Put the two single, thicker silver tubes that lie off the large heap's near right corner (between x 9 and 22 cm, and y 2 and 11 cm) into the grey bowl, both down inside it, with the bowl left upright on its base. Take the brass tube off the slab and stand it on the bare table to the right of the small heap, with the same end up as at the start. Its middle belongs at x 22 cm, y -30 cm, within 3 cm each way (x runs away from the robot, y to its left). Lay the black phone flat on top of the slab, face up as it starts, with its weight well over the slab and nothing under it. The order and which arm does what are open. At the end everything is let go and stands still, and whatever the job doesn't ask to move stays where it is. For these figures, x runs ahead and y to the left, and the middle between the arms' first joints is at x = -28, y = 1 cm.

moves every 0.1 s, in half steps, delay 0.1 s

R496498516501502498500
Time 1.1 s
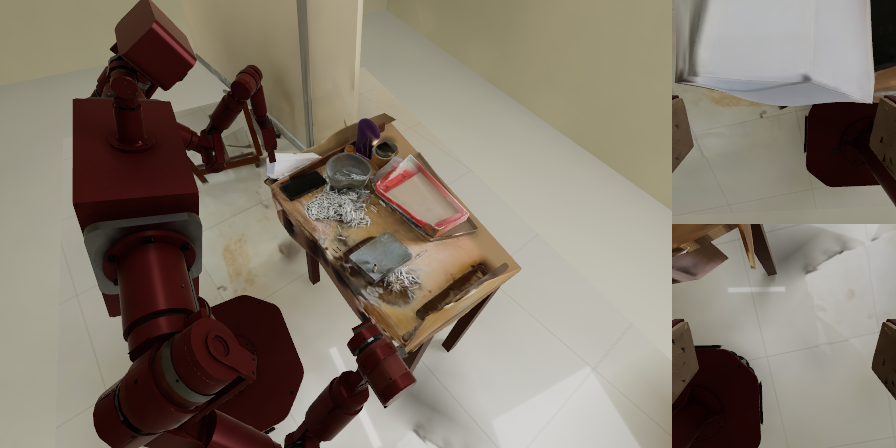C551 R526704311523596514543503410074e482691270 L435703493502600497542497409074e388685491

R491494533502502496500
R485488563503504493500
R479484587502506490500
R476486603503506488500e505500571
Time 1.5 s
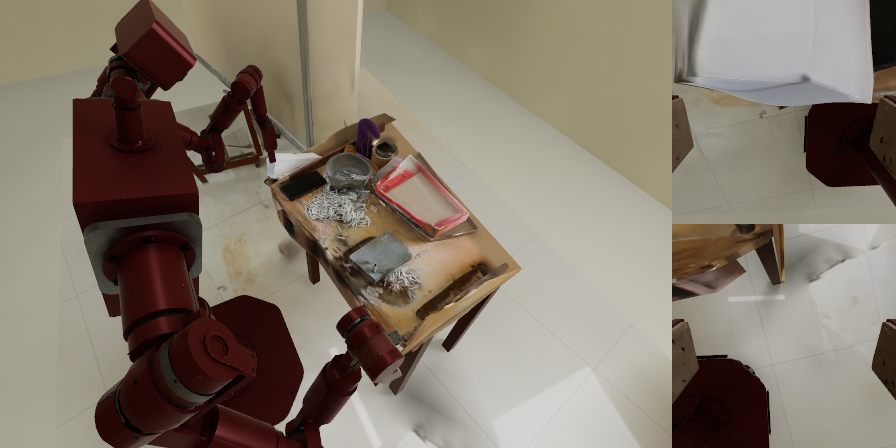C551 R523702324529595514540502408074e482692279 L435703493502600497542497409074e388685491

R476486609504506486500e499498575
R483492612504504484500
R489498615506506485500
R493506614504508484500
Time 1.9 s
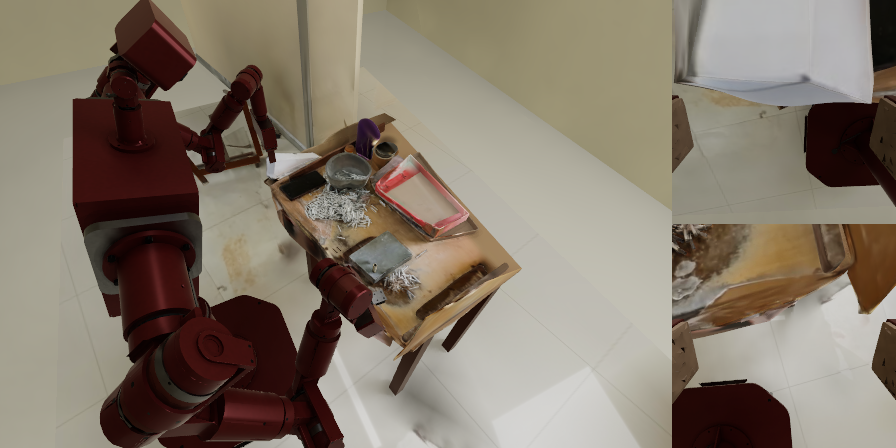C551 R520700348541590516535501406074e480692295 L435703493502600497542497409074e388685491

R498510614504508484500
R499512610504506484500
R498512608504506484500
R502520588502506490500
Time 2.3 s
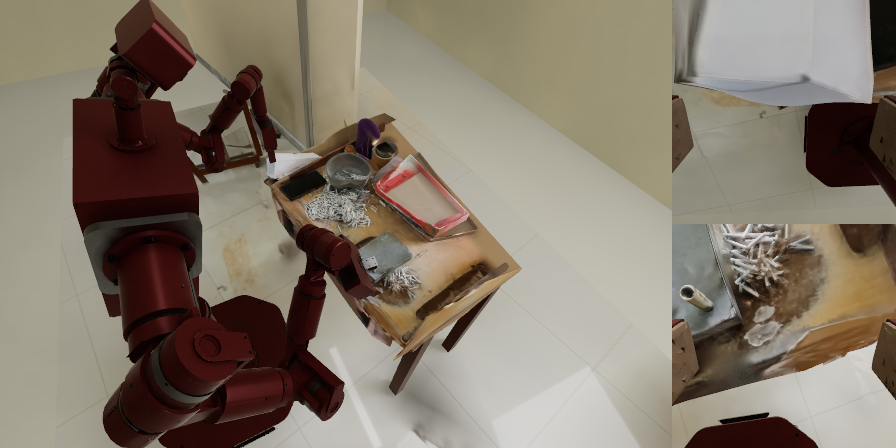C551 R520703373553583516529500404074e475691307 L435703493502600497542497409074e388685491

R505526567500504494500e469496537
R505526541e474500520
R502524520
R501514509
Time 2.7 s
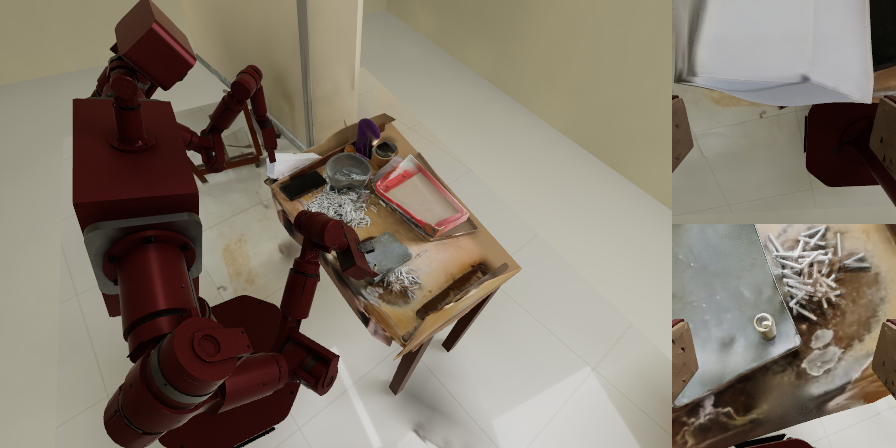C551 R521708383556582516528500404074e471690314 L435703493502600497542497409074e388685491

hold
hold
hold
R502512505500500500493
R503524514500500500493
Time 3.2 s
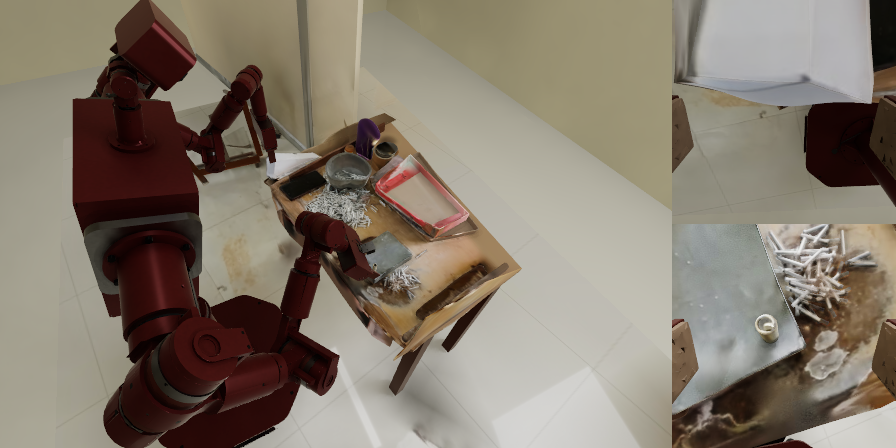C551 R522710384556581516528500404069e471690314 L435703493502600497542497409074e388685491

R506530516500500500487
R509532515500500500487
R512530512499500502487
R514526508499500502487
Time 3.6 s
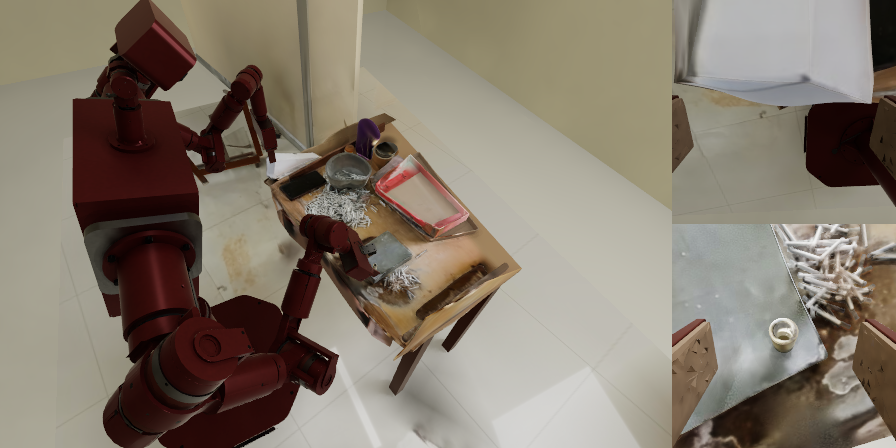C551 R524717387556582516528500404050e470690313 L435703493502600497542497409074e388685491

R513522505500500500487
R512520503500500500488
R506510500500500500487
R502502501500500500487
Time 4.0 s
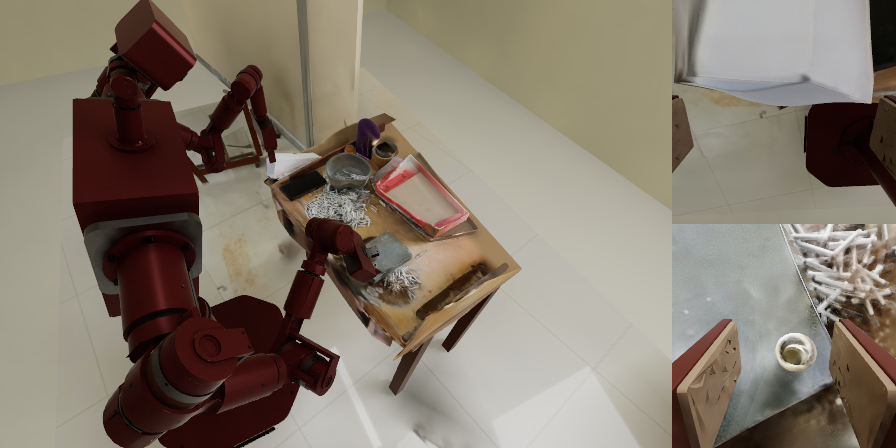C551 R526721388555582516528500404030e470690313 L435703493502600497542497409074e388685491

R500500500500500500487
R500500500500500500487
R500500500500500500488
R500500500500500500491
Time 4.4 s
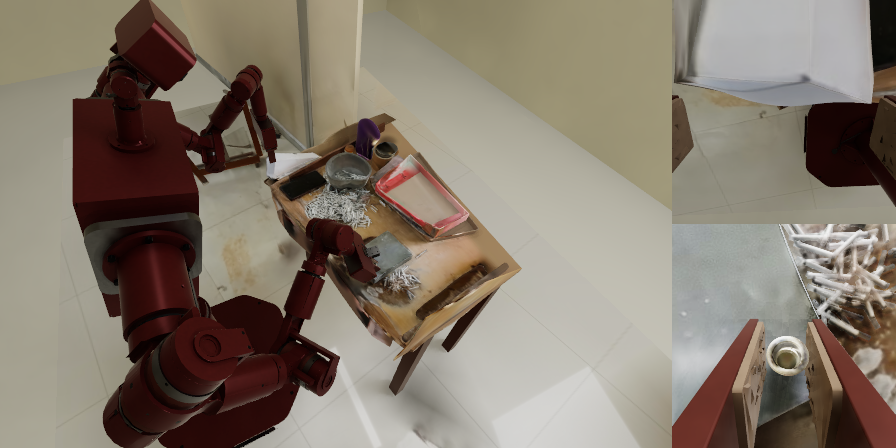C551 R526721388556582516528500404013e471690313 L435703493502600497542497409074e388685491

R500500500500500500492
R500500500500500500495
R500500500500500500495
hold
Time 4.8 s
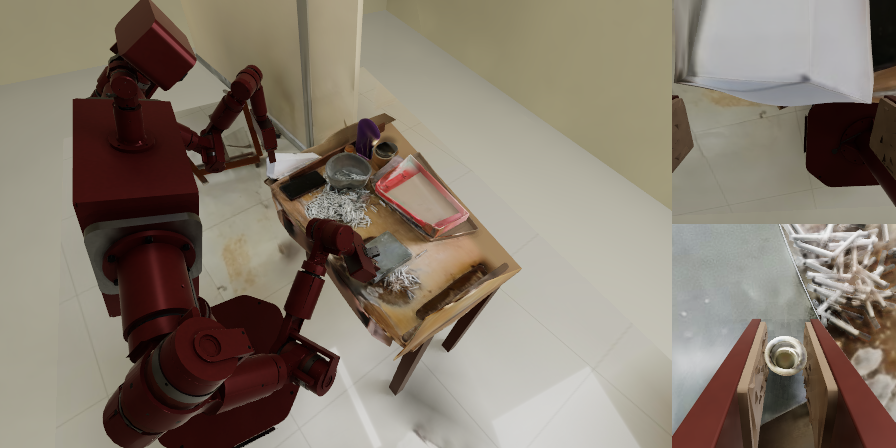C551 R526721388556582516528500404013e471690313 L435703493502600497542497409074e388685491

hold
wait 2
R498482499
R500462500
R510464487500512500490
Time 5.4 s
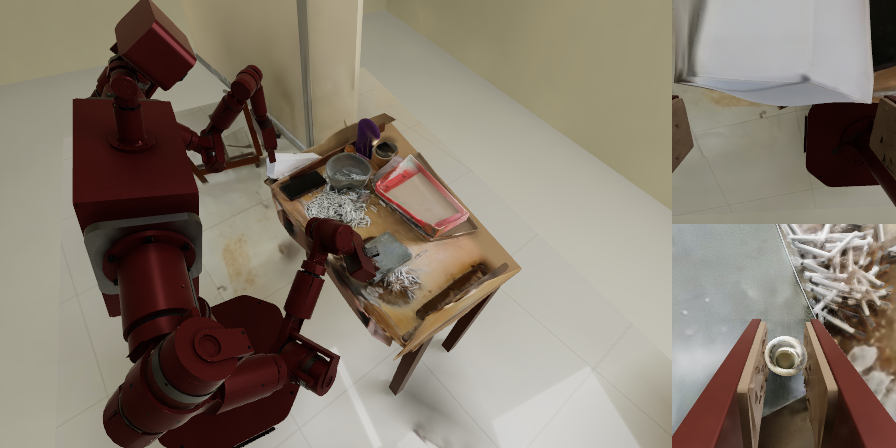C551 R526717388556582516528500404013e471690314 L435703493502600497542497409074e388685491

R519472471500524500490
R532488449500540500490
R544500432500552500490
R548502427500556500490
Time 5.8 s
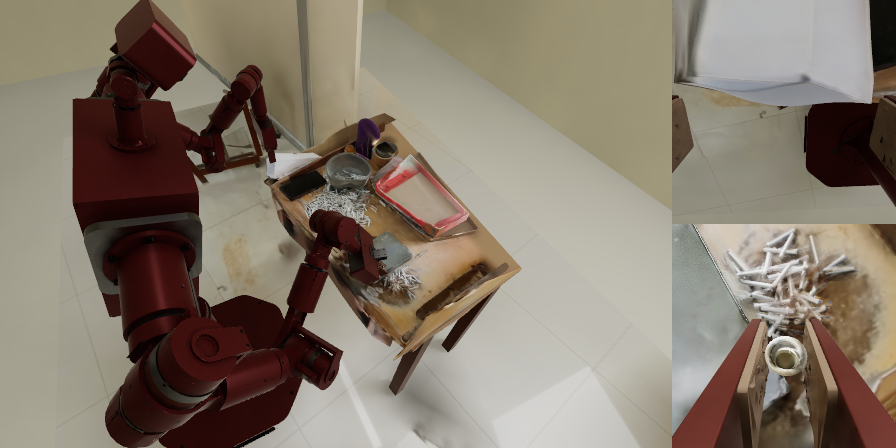C551 R533714377558582499499500400013e473687317 L435703493502600497542497409074e388685491

R549502425500558500490
R549502425500558500490
R547502424500558500490
R540512436500546500490
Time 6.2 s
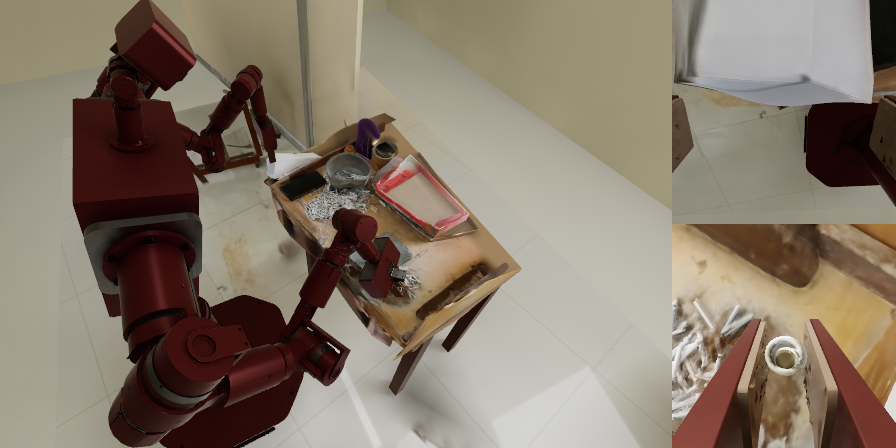C551 R543715361552582475455501411013e477685319 L435703493502600497542497409074e388685491

R532524450500534500490
R520542467500518500490
R510554480
R505544487
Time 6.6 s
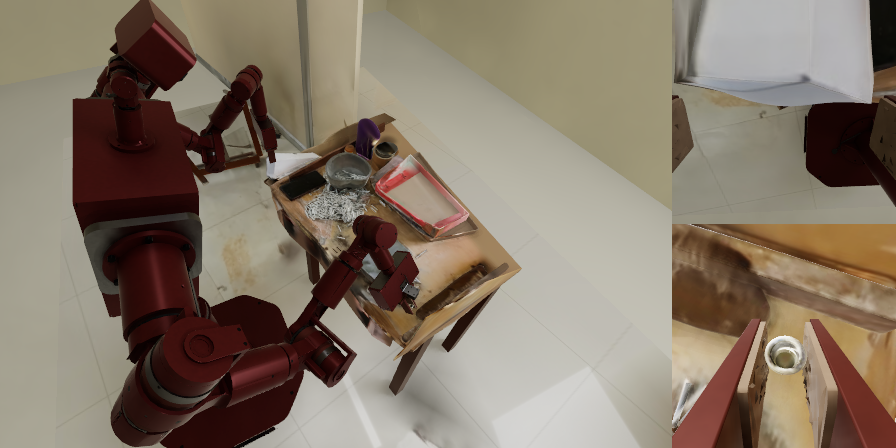C551 R548723353547582467441501419013e479684319 L435703493502600497542497409074e388685491

R503530493e486506498
R501522498e488504504
R498516499
R500506500
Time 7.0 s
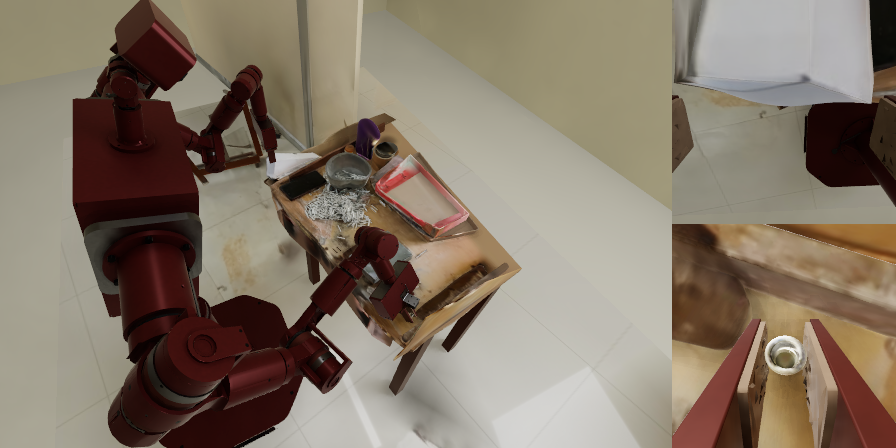C551 R549727351547582467441501419013e477685318 L435703493502600497542497409074e388685491

hold
R498502499500500500517
R498502499500500500517
R500502500500500500505
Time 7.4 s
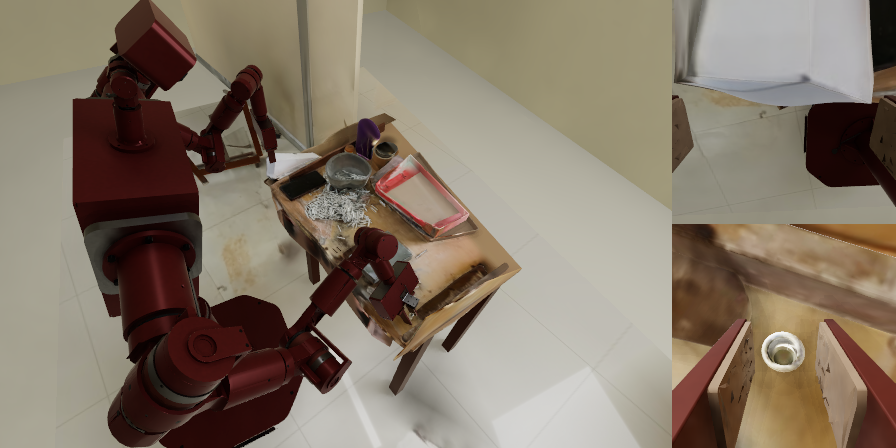C551 R549728351547582467441501419030e477685318 L435703493502600497542497409074e388685491

hold
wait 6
R497482503 L512500488500504500500
R493464506 L521500476500508500500
R481444505499498502500 L541498454502516501490
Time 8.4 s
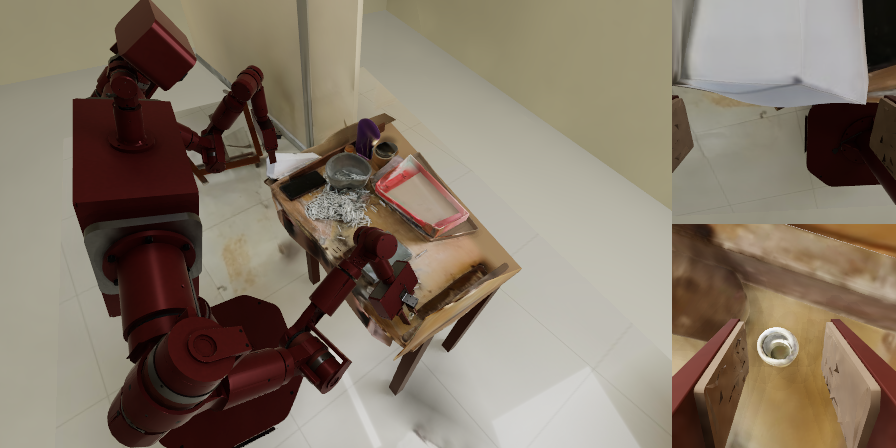C551 R548725352547582467441501419030e476685318 L437703491502600497540497408074e391684490

R471428501501494503500 L559496438502522501490e548480494
R448428485504486506508 L569496427502526501489e555474493
R429432468505480509508 L572496422504528502490
R432446465503480508506 L575498419502528501488
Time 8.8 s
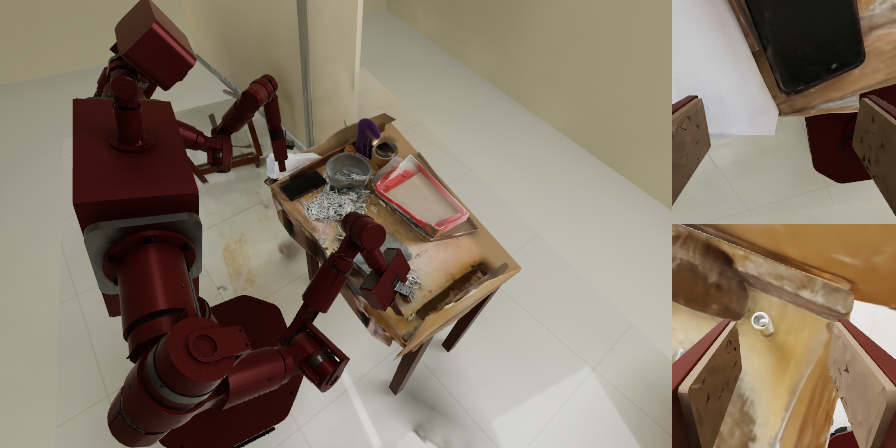C551 R537708350547584474450501413037e476686317 L451703476500600499522499402057e402680486

R442456472504482506505 L575502419500526500491
R460470481503488503500 L575508419500526500491
R475480487501494503500 L573512418502526501493e556468469
R488490493 L573514418503524499492e553464468
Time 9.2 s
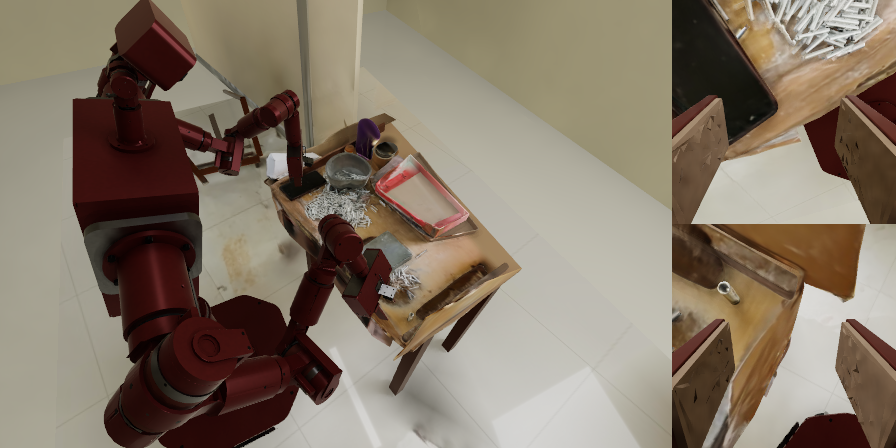C551 R528701345546586480459501409042e474688314 L468705458499600500502500400042e415675478

R496498498 L574518421501524498493
Re486502507 L573520418500522500492
Re486502507 L573520418500522500494
L573520418500524500492
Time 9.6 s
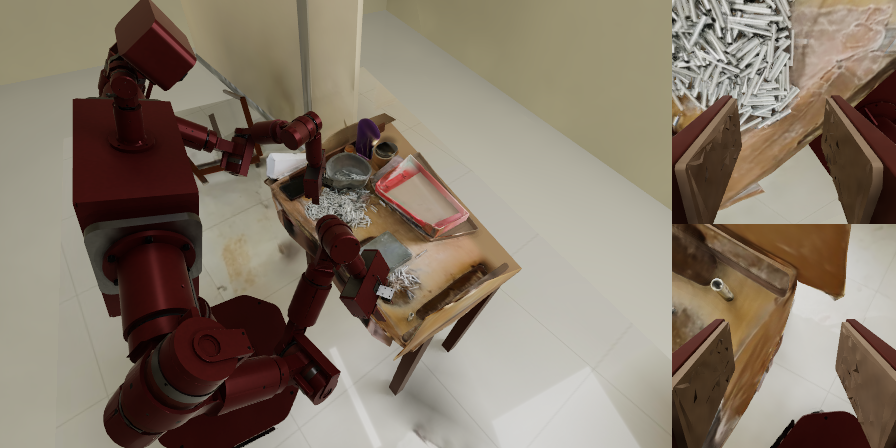C551 R527701344546586479459500409042e473689314 L484709440500600500484500401031e426666468

L573520420500524500493e553440451
L561526432498518499494e542444457
L551530445501514498495
L531544467500508500500
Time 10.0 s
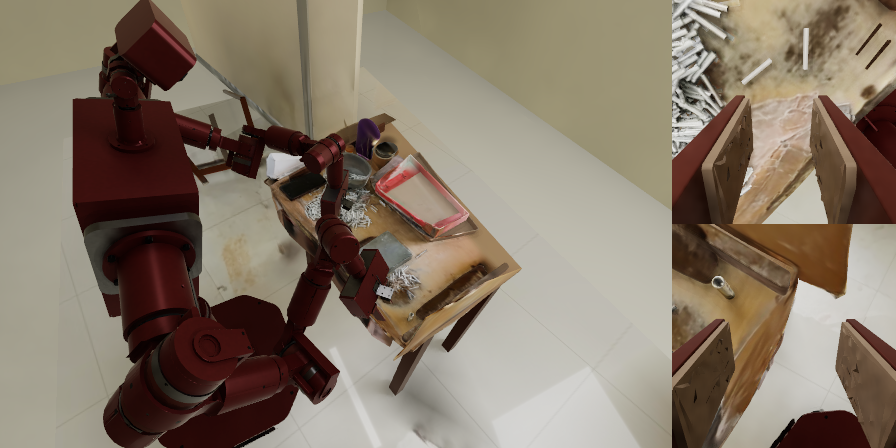C551 R527701344546586479459500409042e473689314 L497716425500600500469500405021e434657459

L515556485
L507548494e502496494
L503534497e505492504
L503516499
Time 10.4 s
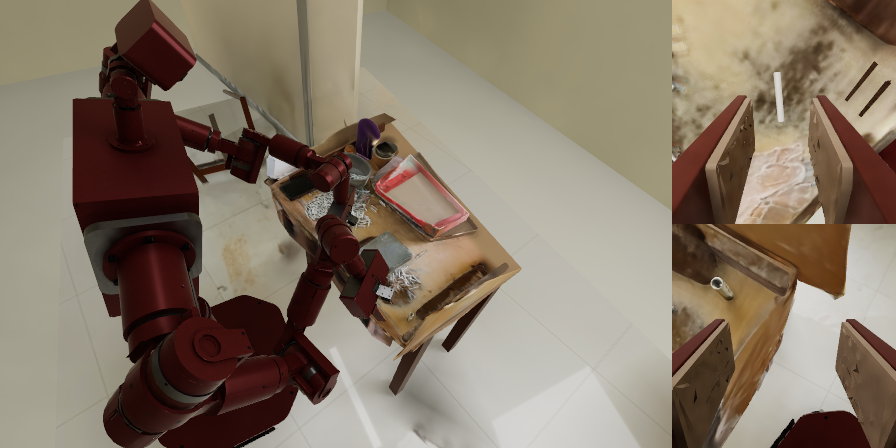C551 R527701344546586479459500409042e473689314 L500725423500600499468499405021e435656454

hold
hold
hold
L500510500500496500500
L499520497500490500500
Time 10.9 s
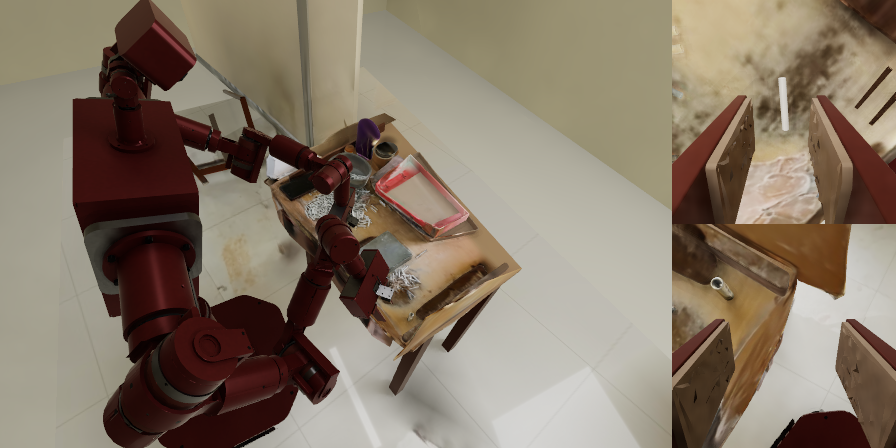C551 R527701344546586479459500409042e473689314 L500726423500600500469500405021e435656454

L498520499500490500500
L498518499500494500500
L499516497e504490506
L501512498e507486509
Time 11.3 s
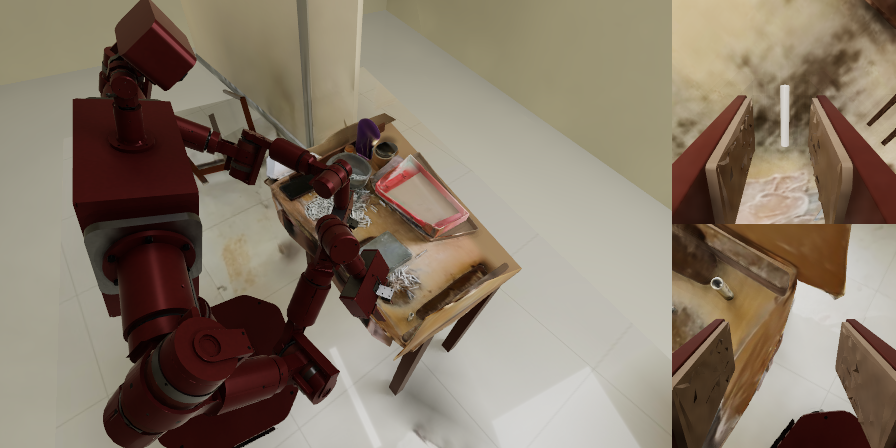C551 R527701344546586479459500409042e473689314 L499731422500600499474499403021e435656453

L501504503502500501479
L499502502502500501479
hold
hold
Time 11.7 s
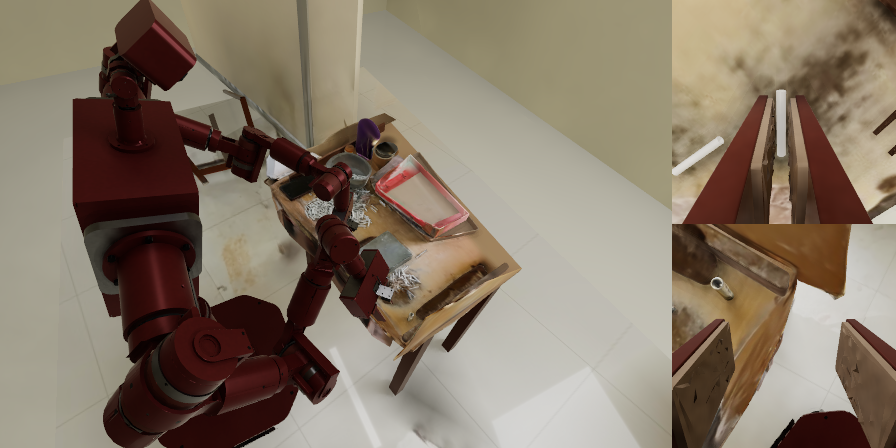C551 R527701344546586479459500409042e473689314 L499732423500600500474500403004e436655454

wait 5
L500482504
L501462507500504500496
L504438528499510497496
L505418545499512497496
L511426576500516500496e512456570
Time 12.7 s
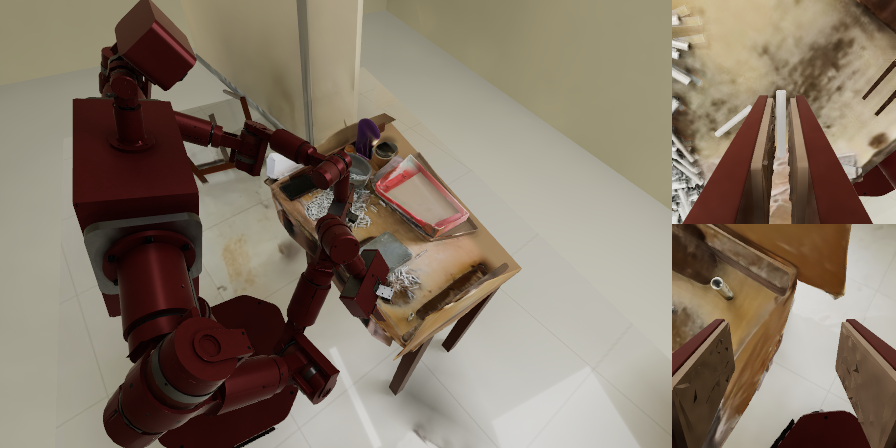C551 R527701344546586479459500409042e473689314 L500719428500600500468500405004e437651462

L513438599500520500496e507454577
L513444609500518500496
L512450611500518500496
L513466614500520500496
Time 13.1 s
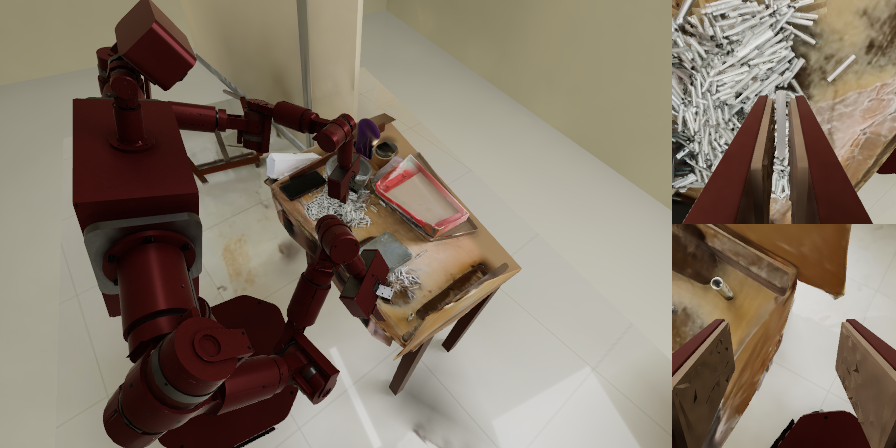C551 R527701344546586479459500409042e473689314 L502707450500600500453500412004e437643477

L513480618500520500496
L513492618501518498496
L513498618501518498496
L512510607500516500496
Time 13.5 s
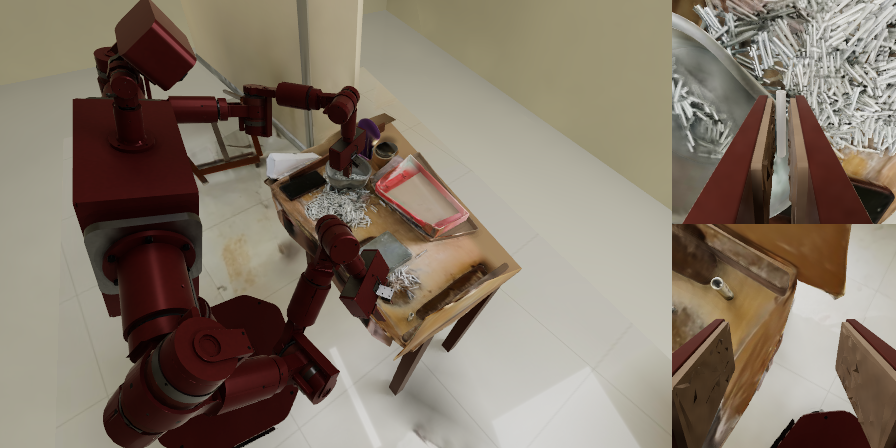C551 R527701344546586479459500409042e473689314 L505705476500600500439500420004e435639485

L510520595500514500496
L508548560500510500496
L504576528
L500578506
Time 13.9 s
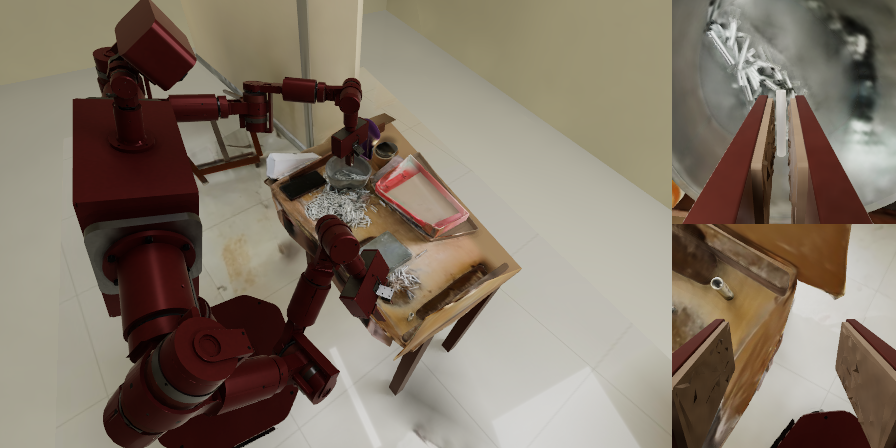C551 R527701344546586479459500409042e473689314 L507715491500600500434500425004e436638483

L499570497
L500552496
L501536498
L501516498500502500517
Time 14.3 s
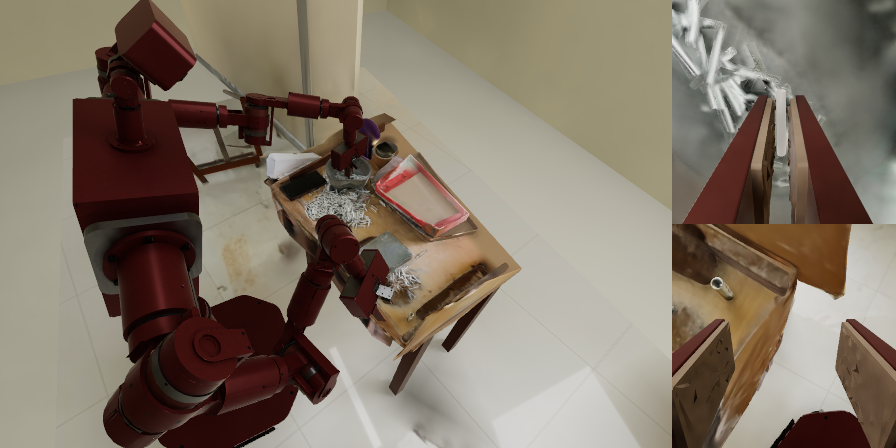C551 R527701344546586479459500409042e473689314 L507727491500600500434500425004e438642475

L502502496500500500517
L501500498500500500505
hold
hold
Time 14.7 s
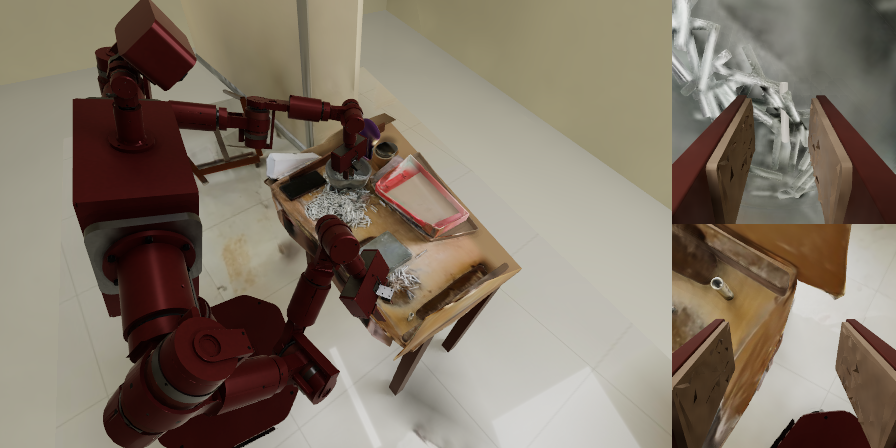C551 R527701344546586479459500409042e473689314 L506727491500600500434500425021e439642473

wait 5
L500484500
L500466500
L499434502501504498500e475492581
L497412507500506500500
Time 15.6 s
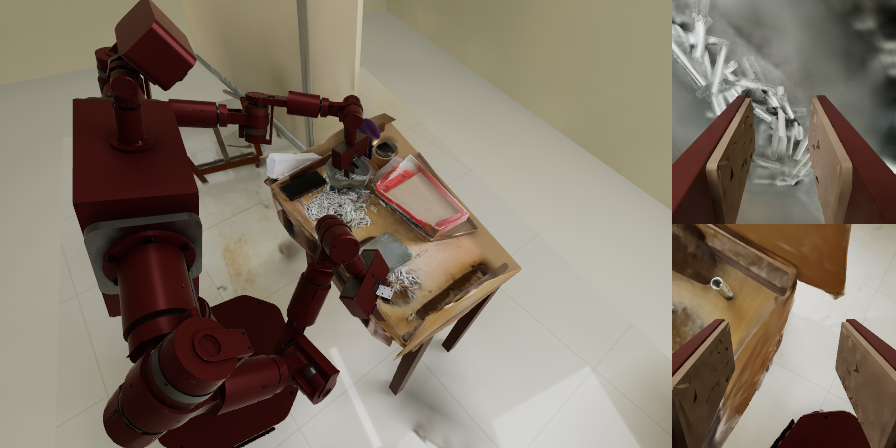C551 R527701344546586479459500409042e473689314 L506720490500600500432500427021e437640480

L498412488500508500500
L497420471500512500500
L491454438500516500500
L487480408500520500500
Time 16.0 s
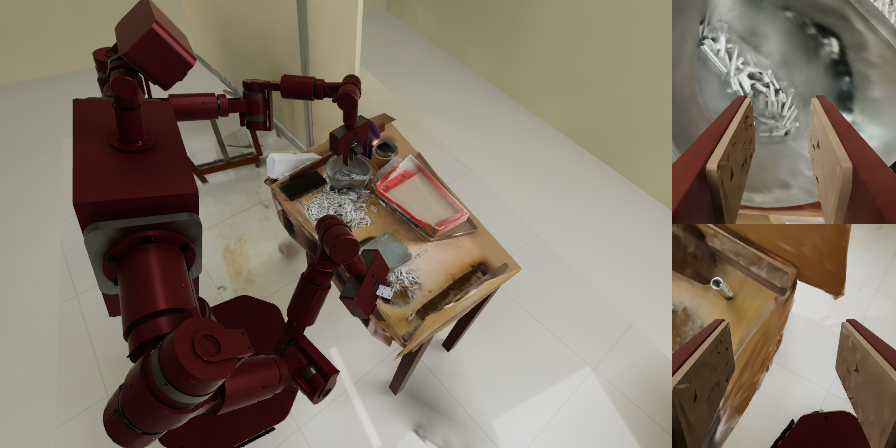C551 R527701344546586479459500409042e473689314 L506703483501600500426501433021e435637487

L483498395500522500500
L483508391500522500500
L480518392500524500500
L481524395500524500500
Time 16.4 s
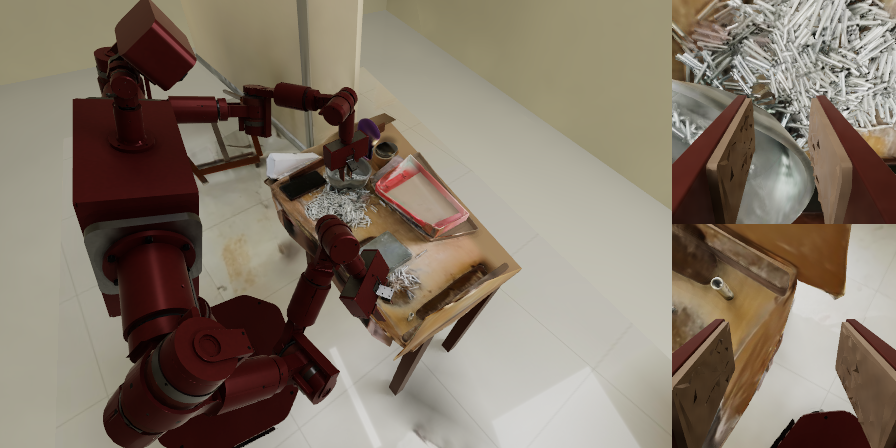C551 R527701344546586479459500409042e473689314 L502704460501600500415500447021e435641483

L480530396500522500500
L479534396500522500500
L483542415500518500500
L489546433500514500500
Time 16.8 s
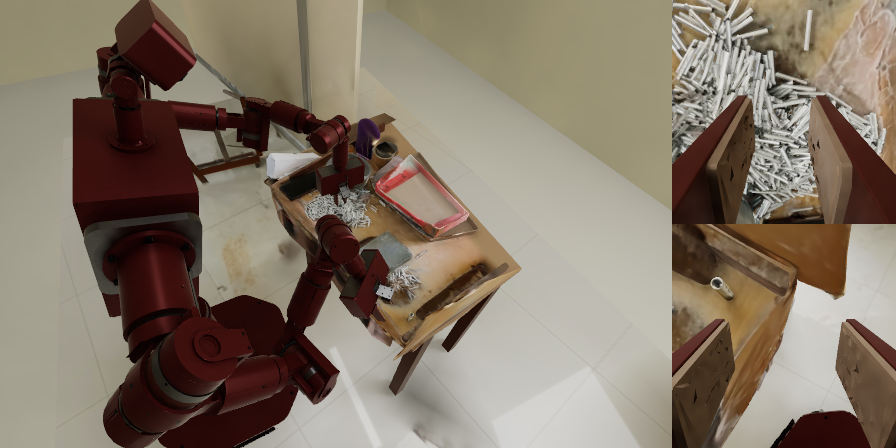C551 R527701344546586479459500409042e473689314 L498712438501600500408501461021e436646475

L495554459500508500500
L501560481
L503548493
L504534495
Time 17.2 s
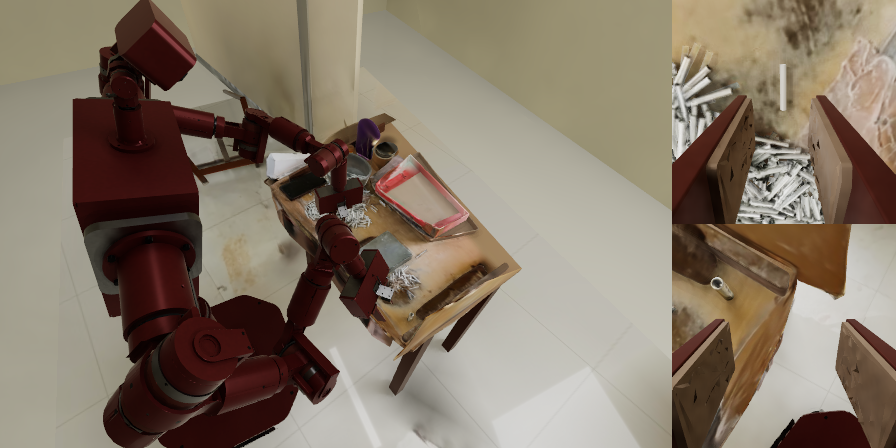C551 R527701344546586479459500409042e473689314 L498723433501600500407500464021e436651469

L503516499
hold
hold
hold
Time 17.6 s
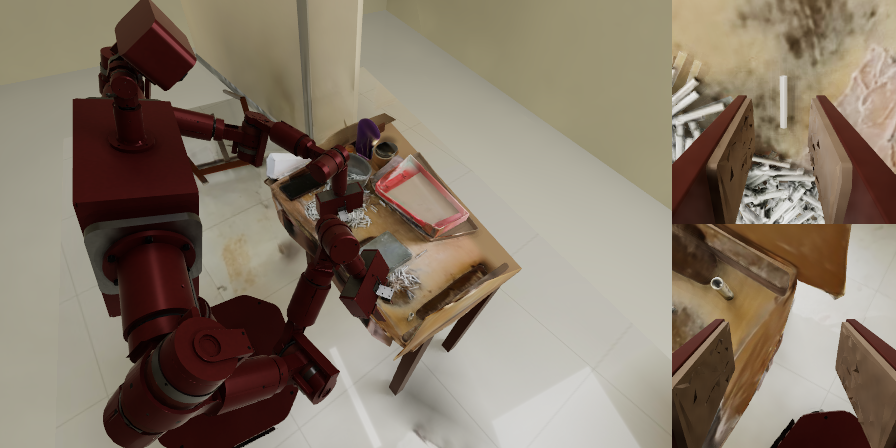C551 R527701344546586479459500409042e473689314 L498725433501600500407500464021e435652467

L498512499
L498524499
L498524499
L500520500
L500514500
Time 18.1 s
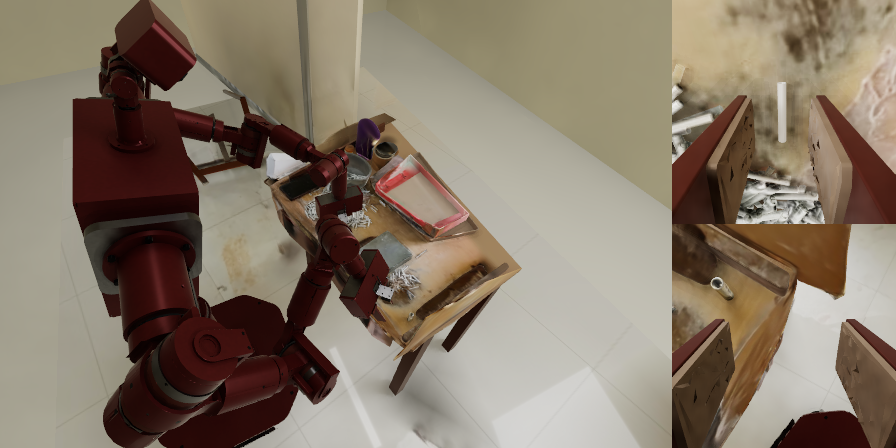C551 R527701344546586479459500409042e473689314 L498730433501600500407501464021e435653466

L500512500
L500506500500500500479e503492503
L498500499500500500479e504490506
hold
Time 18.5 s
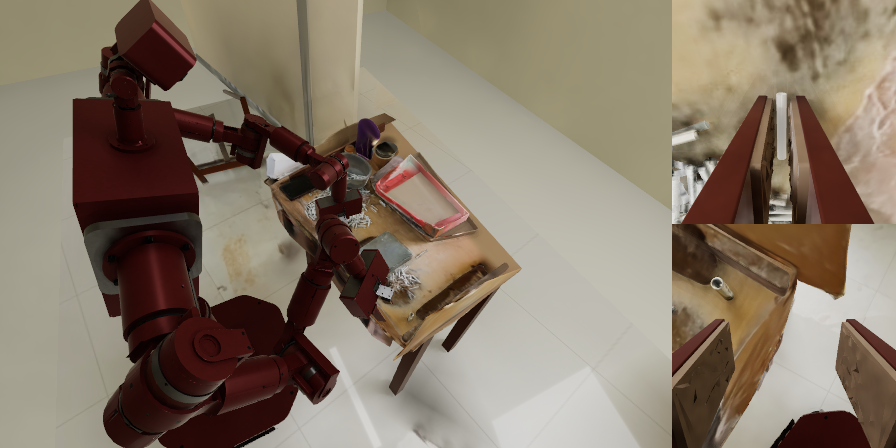C551 R527701344546586479459500409042e473689314 L498732432501600500407500464005e435653466

hold
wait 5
L500482504
L501464507500498500496
L504436526
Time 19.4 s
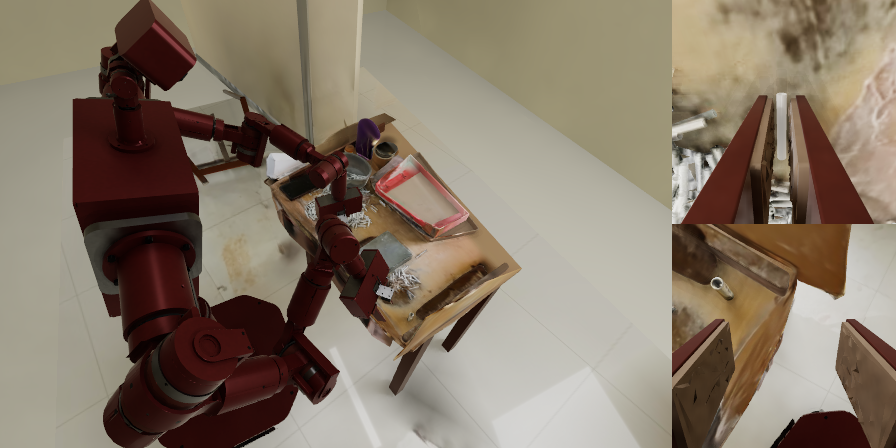C551 R527701344546586479459500409042e473689314 L498728433501600500407501464005e435651469

L506414544500496500496
L509418573500494500496
L512428596500494500496
L513444609500494500496
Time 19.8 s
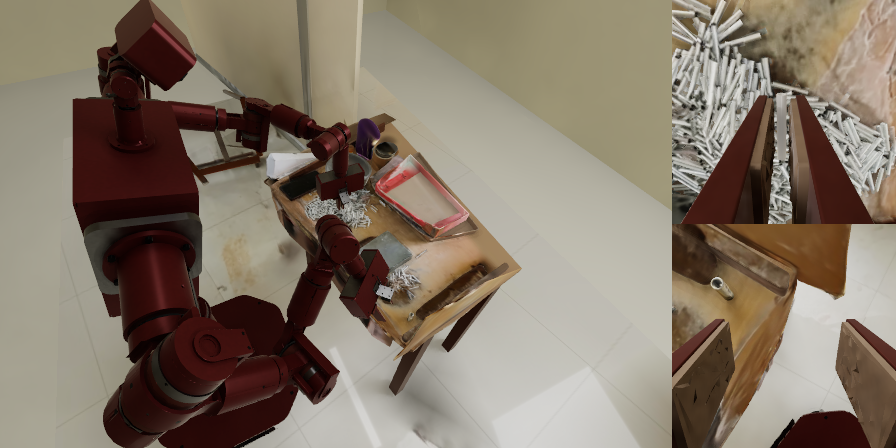C551 R527701344546586479459500409042e473689314 L500711448500600500408500460005e436644479

L510456615500494500496
L511474619500492500496
L512490622500492500496
L511506609500494500496
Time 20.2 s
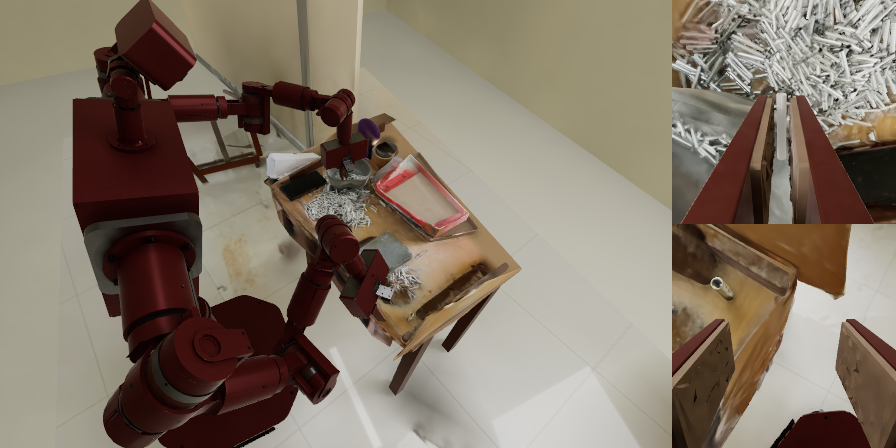C551 R527701344546586479459500409042e473689314 L502705474500600500410500456005e433639489

L511518598500494500496
L507550561
L503576529
L498578510
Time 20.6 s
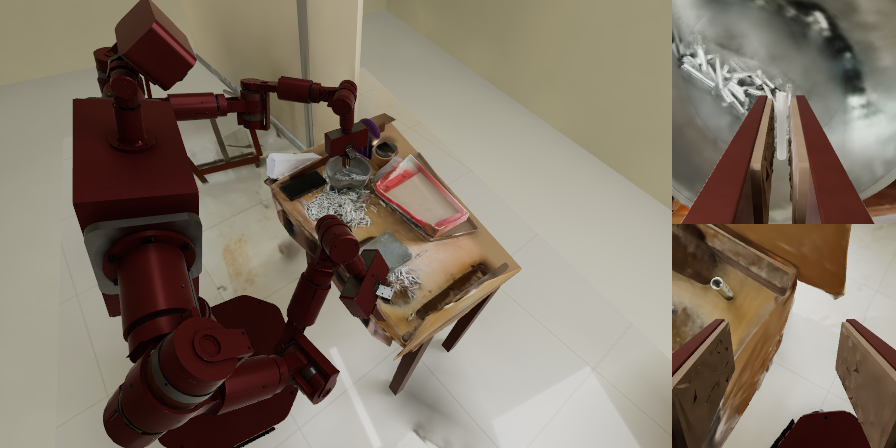C551 R527701344546586479459500409042e473689314 L504715489500600500411500453005e432640490

L497570501
L499552497
L499538497
L501518498500500500517
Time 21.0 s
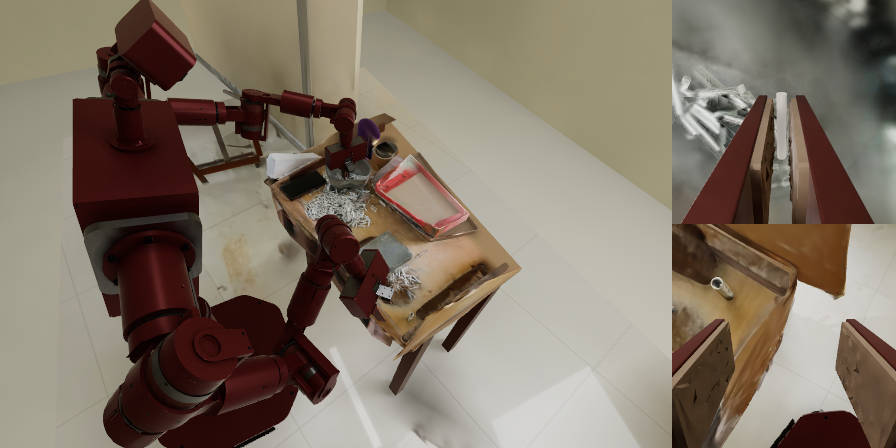C551 R527701344546586479459500409042e473689314 L504727489500600500412500453005e433645486

L501504498500500500517
hold
hold
hold
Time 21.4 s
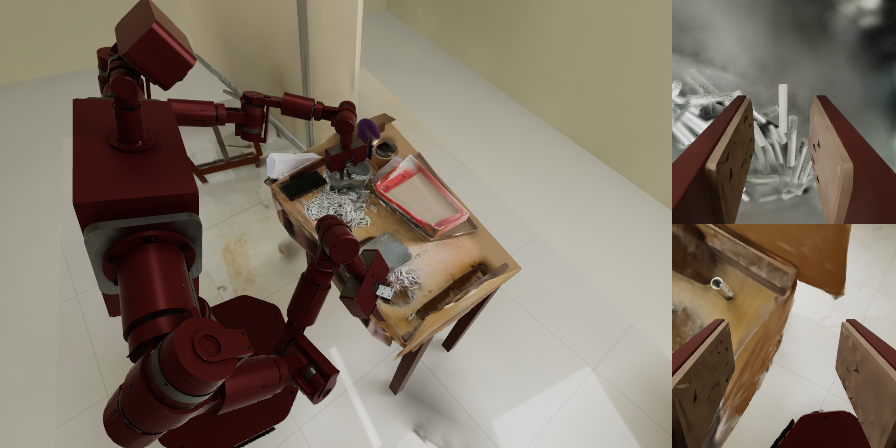C551 R527701344546586479459500409042e473689314 L503727489500600500412500453021e432645486

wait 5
L500482500502500496500
L500462500
L498430504505498493500
L501400503507498488500
L482410506513498479500
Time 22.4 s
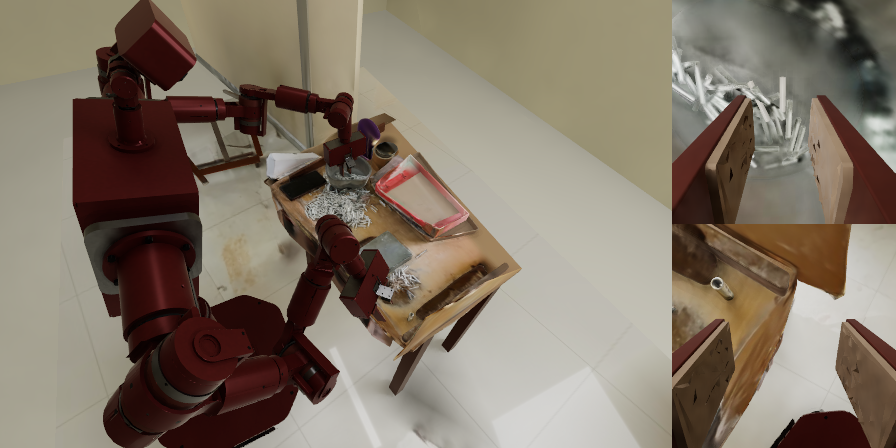C551 R527701344546586479459500409042e473689314 L503713488506600503412507453021e426644496

L464428504516498472500
L433468505522498464512
L412496504527494455512
L407512500531494452510e375586539
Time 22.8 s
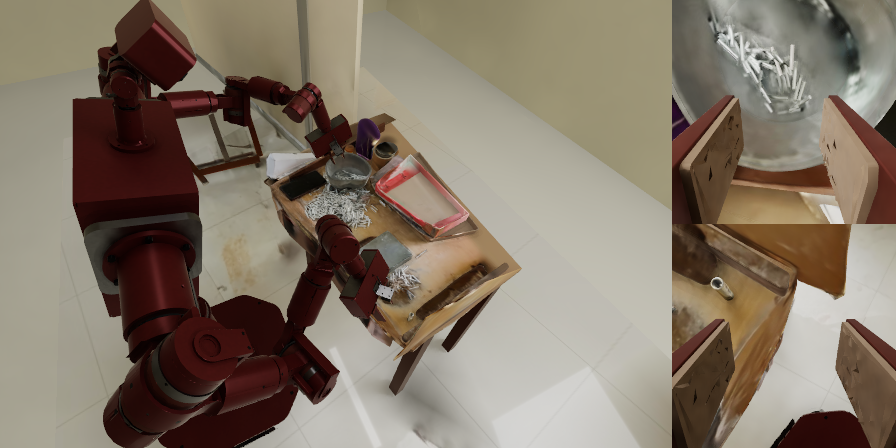C551 R527701344546586479459500409042e473689314 L491703488534592520420539454033e409651510

L410514497532494449508e380592513
L418522489533494447507
L427526483534494445506
L443526481527496455505
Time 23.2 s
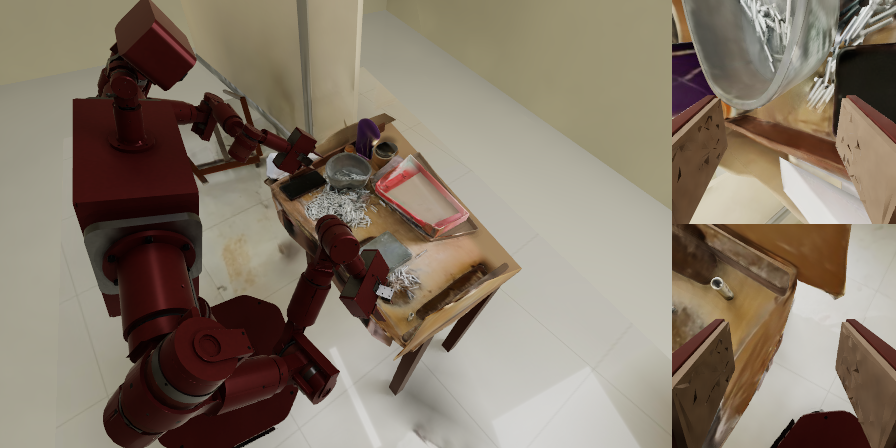C551 R527701344546586479459500409042e473689314 L475706486565562543449578465046e386667512

L453528483523498466500e429558464
L470530490512498481500e450540470
L482536490
L495516496
